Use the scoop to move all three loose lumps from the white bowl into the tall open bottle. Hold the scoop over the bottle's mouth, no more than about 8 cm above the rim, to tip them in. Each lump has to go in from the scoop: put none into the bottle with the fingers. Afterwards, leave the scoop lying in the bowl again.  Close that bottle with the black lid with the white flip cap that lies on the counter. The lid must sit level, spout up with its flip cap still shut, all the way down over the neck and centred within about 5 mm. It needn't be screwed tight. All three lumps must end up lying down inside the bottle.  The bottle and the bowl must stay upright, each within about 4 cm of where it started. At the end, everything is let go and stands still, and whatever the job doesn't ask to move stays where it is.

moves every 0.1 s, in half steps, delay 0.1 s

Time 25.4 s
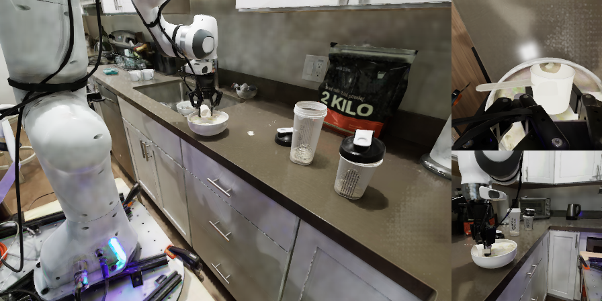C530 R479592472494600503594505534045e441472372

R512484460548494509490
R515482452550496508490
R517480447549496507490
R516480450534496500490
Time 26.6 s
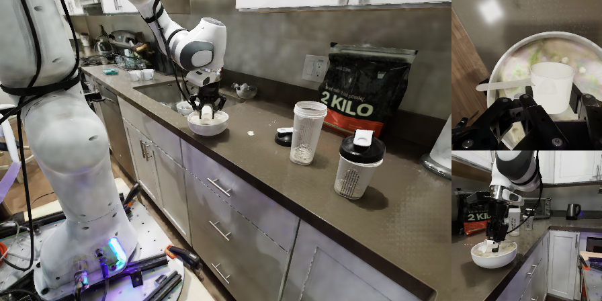C530 R481591465489597523598507516045e434468364

R517480483460534492490
R519484488460534492490
R522490493465530491490
R522496499469526491490
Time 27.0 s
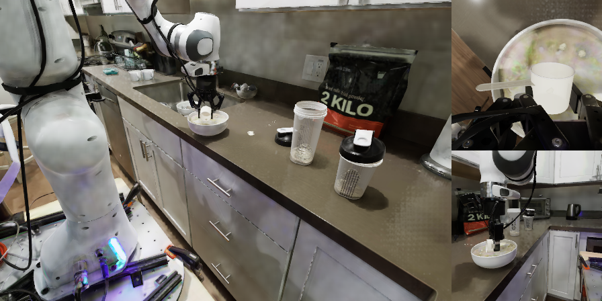C530 R481591462495600502600505495045e436469366

R519496501479516492490
R516492502488508493490
R515486501493502495490
R513482498496500494490
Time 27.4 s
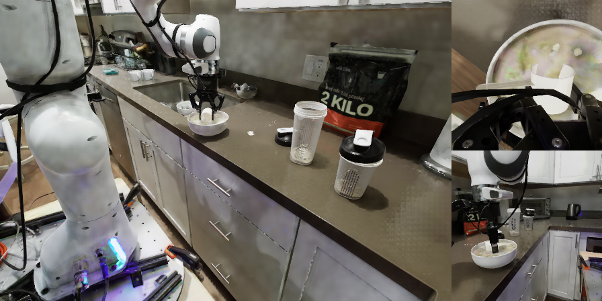C530 R482592463496600495599504488045e439470370

R512482496498498495490
R510482495498498495490
R510482495498498495490
R510482495498498495490
R510482495498498495490
R511482493498498495490
R511482493498498495490
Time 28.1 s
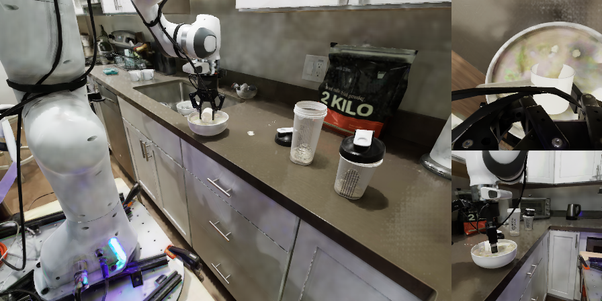C530 R482592463496600495599504487045e440471370

R508484495
R508486495
R508486495
R508486495
R508486495
R508486495
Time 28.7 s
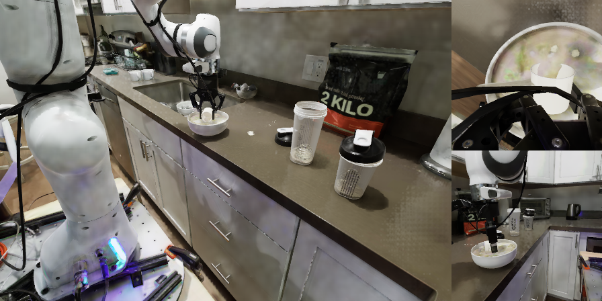C530 R482592463496600494599503487045e440471370

R508486495
R506490494
R502492494
R500494494
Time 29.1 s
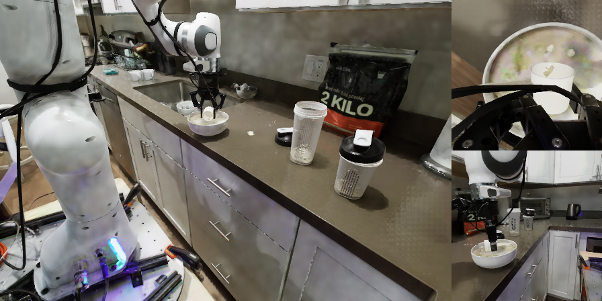C530 R483591463497600494599502488045e440471370

R500494494
R500494494
R500494494
R500494494
R499496496
R499498496
R498500495
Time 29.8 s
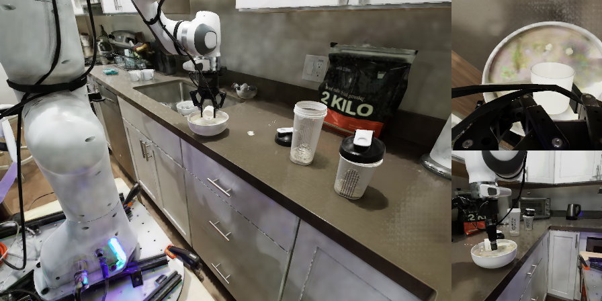C530 R483590463498600494599502488045e440470369

R498502495
R498504495
R499504496
R499504496
R499504496
R497504497
R497504497
R496508499
R498512499
R497516501
R497520503
R497522508
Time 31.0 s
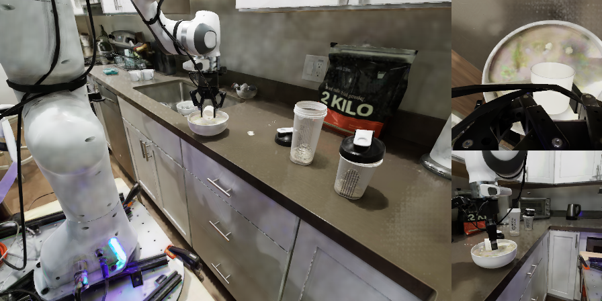C530 R483590463498600493599501488045e439470369

R498524512
R498524516
R501522522
R501520526
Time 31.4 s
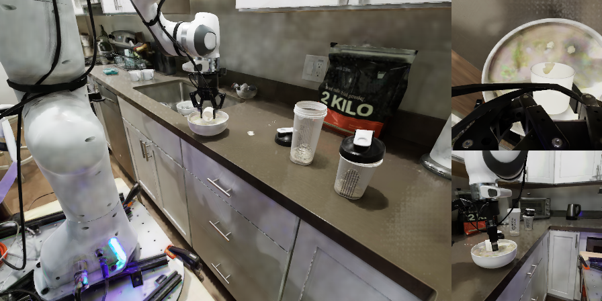C530 R483591462498600492599501488045e440471370

R504518531
R503516537
R505516544
R504514548
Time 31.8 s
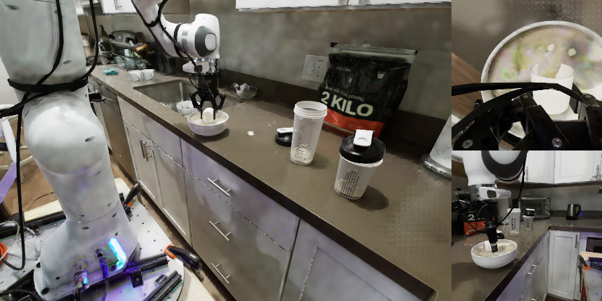C530 R483592463498600492599501488045e441471371

R504514546
R505516540
R505516538
R506516536
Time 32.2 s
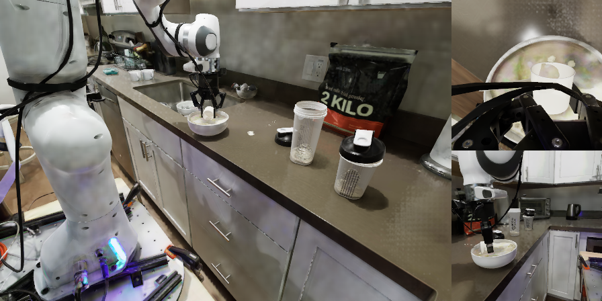C530 R483592467498600493599501489045e442472373

R505514534
R504514529502520501490
R502514524500536500490
R498514523500538500490e412516566
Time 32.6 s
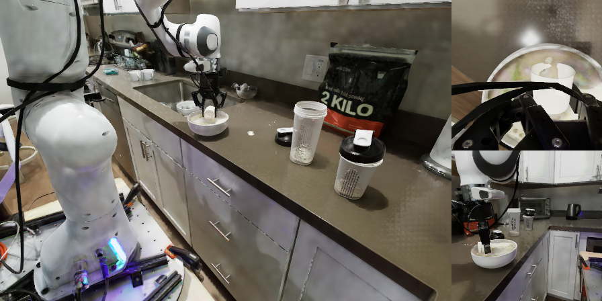C530 R484592469499600493599500487045e441472375

R496512524500538500490e408518566
R496512522502494501490e419516558
R499510521501448503490e435516551
R499510521502442501490e448514545
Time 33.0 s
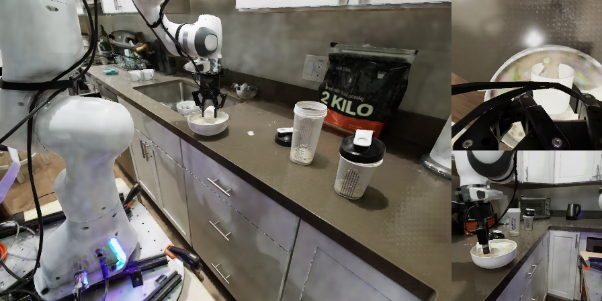C530 R484592469497600493598502481045e436473378

R499512519502452501490
R502512518499510497490
R505512515498564495490
R508512513498562495490
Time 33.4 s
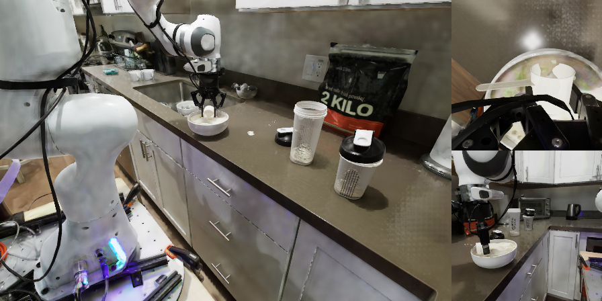C530 R483592470497600494600502492045e431473380

R506512513498540495490
R507512511498482499490
R507512511499438502490e482512525
R507512511499440502490e482512525
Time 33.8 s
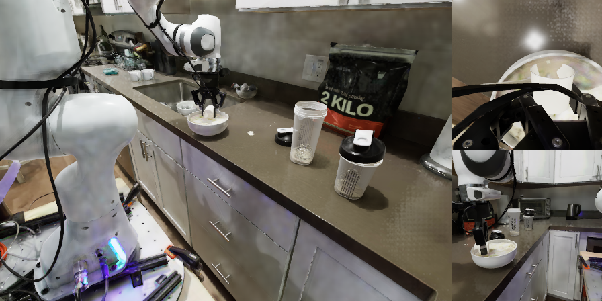C530 R483592471497600494598501480045e431474381

R505510510500460500490
R502510511500496500490
R500510511499520497490
R500510511499520497490
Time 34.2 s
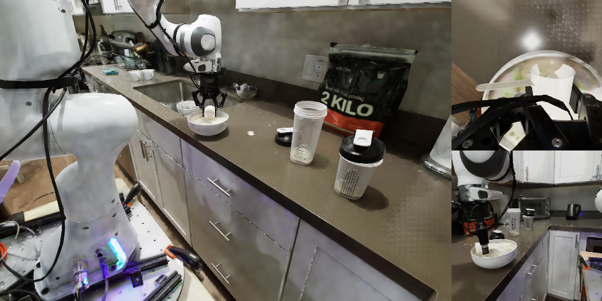C530 R484592471497600494600502495045e430474382

R502510511499514497490
R502512511499508497490
R503510510
R503510510
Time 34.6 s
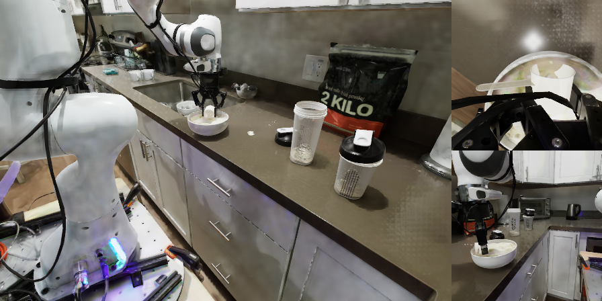C530 R484592471497600494599502489045e430474382

R503510510
R503510510
R503510510
R503510510
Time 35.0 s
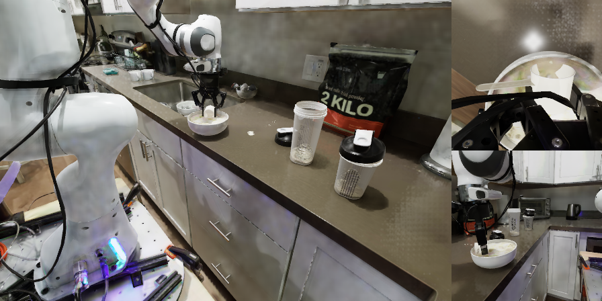C530 R484592471497600494599502488045e429474382

R504510508
R502510505
R501510503
R502510501
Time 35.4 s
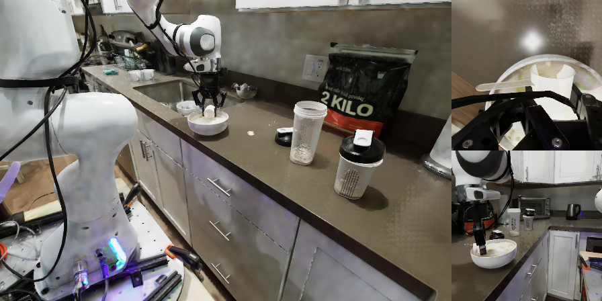C530 R484593472498600493599501487045e428475384

R502510501
R502510501
R503510499
R503510499
R503510499
R503510499
R501510498
R501504498504500499490
R501498498511500498490
R499496496516500497490
R497494490522500497490
R494492483533500497490
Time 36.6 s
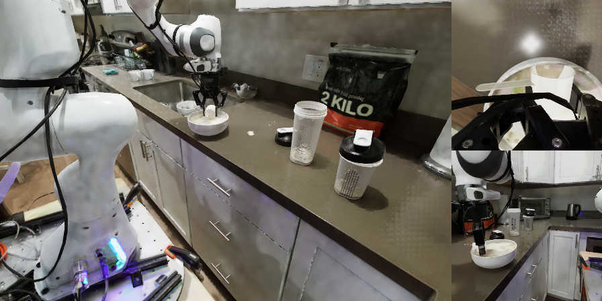C530 R485592473499600496599500487045e429474383

R491488478539498497490
R488486470548498496490
R481482463555496496490
R475480459558496498490
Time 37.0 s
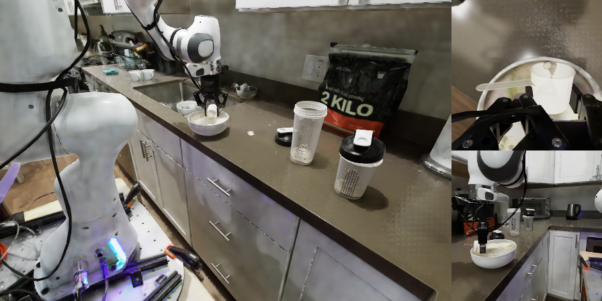C530 R487592472503599512599498486045e432471374

R466478458558494500490
R464478465544494501490
R464478470530498505490
R470478478519504505490
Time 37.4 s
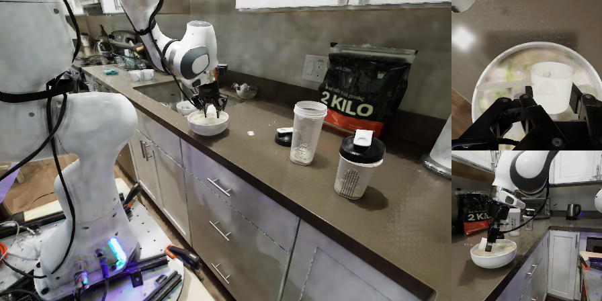C530 R486591468506594533599500483045e438468360

R480478484502514507490
R485478488490522509490e480496484
R488478491479528511490e457496512
R496480494475526516490
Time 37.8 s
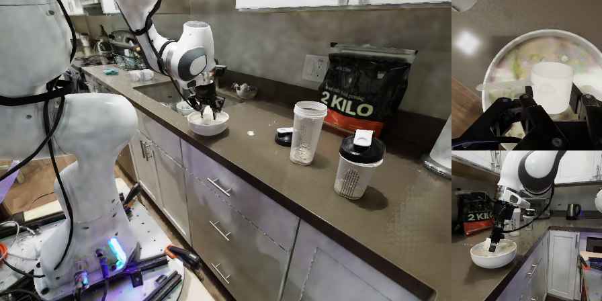C530 R483591465504595532597504476045e439468356

R503484499478526509490e448500538
R509488499477522515490e452504549
R508490503482520508490e442506553
R505492504482518502490e431508556
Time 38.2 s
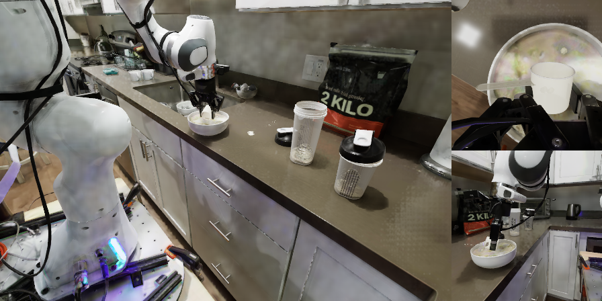C530 R483590464501597523594507466045e433467359

R504490501475526506490e400518583
R503492497465534509490e363536618
R503496492455542511490e336558653
R504510484447544512490e322578680
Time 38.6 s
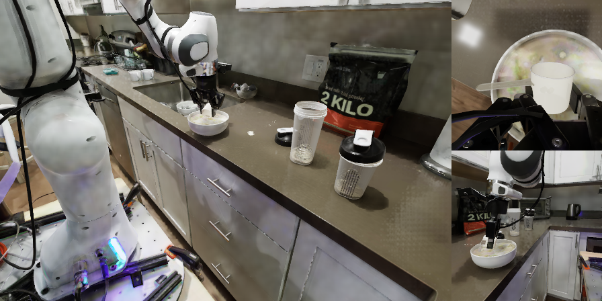C530 R483586467499598521591509460045e428468363

R503532475438546513490e316600708
R499558468438540512490e334600704
R497586461438534512490e360598698
R497610456443528509490e391594684
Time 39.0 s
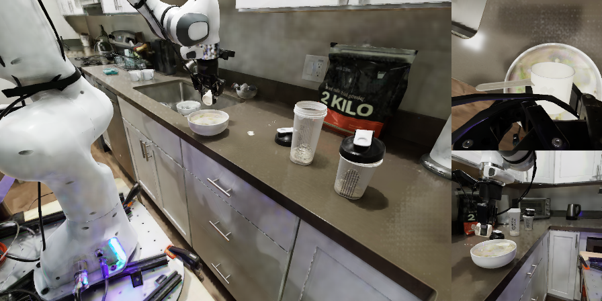C530 R484576469498598518587510452045e419469367

R503616456450522508490e421584659
R514602461461516503490e446570625
R524566468474510497490
R527530484484504492490
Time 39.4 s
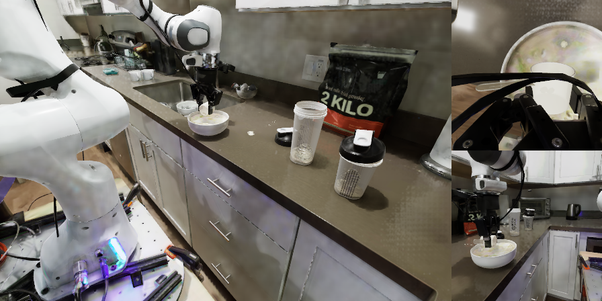C530 R481587465492600500582507443045e410476382

R523512496490500492490
R520508499494500494490
R520508497494500494490
R521510495494500494490
